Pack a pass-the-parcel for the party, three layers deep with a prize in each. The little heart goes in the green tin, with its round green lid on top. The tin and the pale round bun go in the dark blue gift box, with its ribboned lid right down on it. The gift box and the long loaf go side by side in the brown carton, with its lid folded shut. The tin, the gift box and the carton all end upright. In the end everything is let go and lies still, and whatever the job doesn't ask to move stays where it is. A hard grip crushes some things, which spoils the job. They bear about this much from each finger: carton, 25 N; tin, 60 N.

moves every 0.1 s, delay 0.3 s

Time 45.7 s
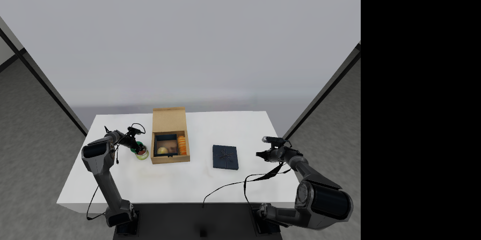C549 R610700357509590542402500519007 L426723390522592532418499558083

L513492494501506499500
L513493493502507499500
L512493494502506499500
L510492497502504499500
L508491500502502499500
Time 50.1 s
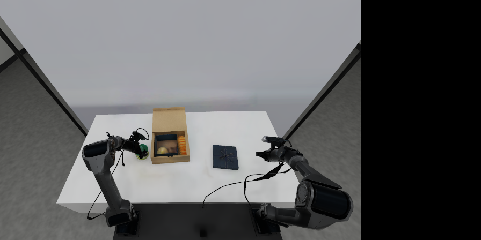C549 R610700357509590542402501519007 L432728386528590533425499566094

L500500500500500500490
L501499500500500500490
L500499500500500500495
L500500500500500500495
L501491500500500500495
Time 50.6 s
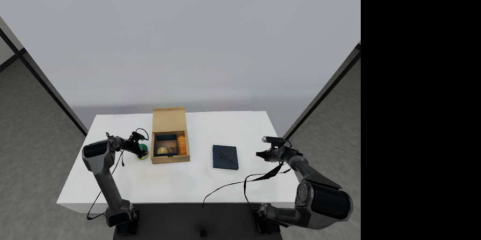C549 R610700357509590542402501519007 L432728386528590533425499566085

L500483500500500500505
L500473500
L501464500
L501460501
L500458504
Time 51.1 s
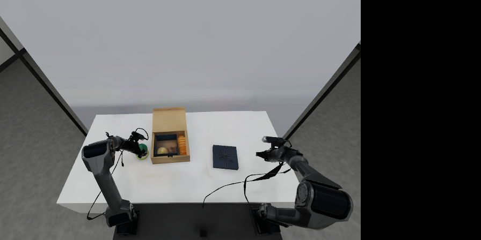C549 R610700357509590542402501519007 L431726385528590532424500566085

L499457504
L499458504
L500458503
L501458503
L511465506
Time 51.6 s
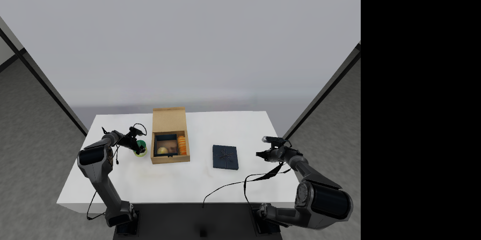C549 R610700357509590542402501519007 L431712385529590532425501566085

L520473509
L529483511
L532488512
L533491514
L532492515
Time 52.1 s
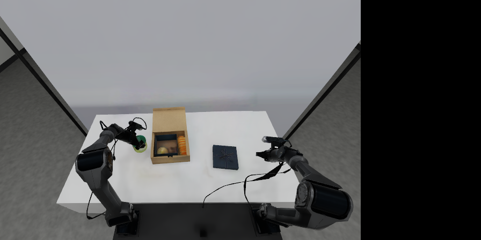C549 R610700357509590542402501519007 L436703386529591531425501566085

L532495517503500500500
L531496517503500500500
L532496517503500500500
L532495517503499501500
L532495517503499501500
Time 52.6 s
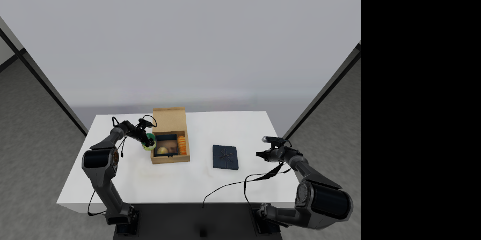C549 R610700357509590542402501519007 L450702389530591530425503567085

L532496518503499501500
L532497518504500501500
L532497518504500500500
L522496514504500500500
L520495513504499500500
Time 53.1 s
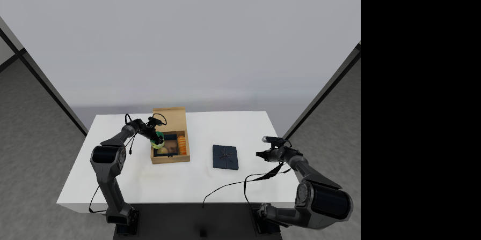C549 R610700357509590542402501519007 L462704394529591529425502566085

L518495513504499501500
L519495514504500501500
L516494513504500500500
L513494512503500500500
L512493511504500500500
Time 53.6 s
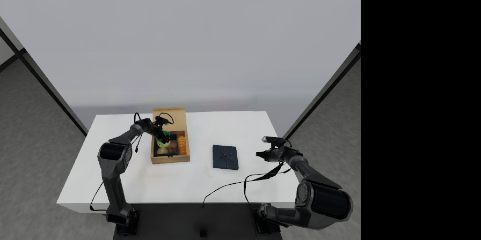C549 R610700357509590542402501519007 L470706396528591530425502566085

L512493511504500500500
L512493510504500500500
L512493510504500500500
L510493510504500500500
L508492510504500500500
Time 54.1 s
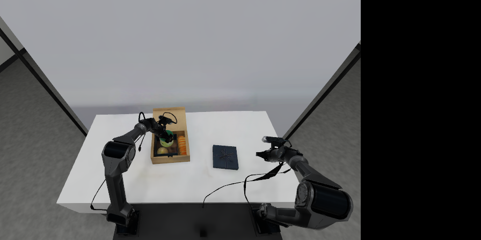C549 R610700357509590542402501519007 L474707397529591529425502566085

L506492509504500500500
L504491508504500500500
L504491508504500500500
L504491508504500500500
L503491508504500500500
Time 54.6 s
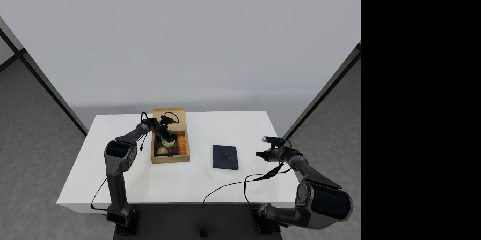C549 R610700357509590542402501519007 L476707398528591529425502566085

L503493507503501500500
L502495504
L501497502
hold
hold
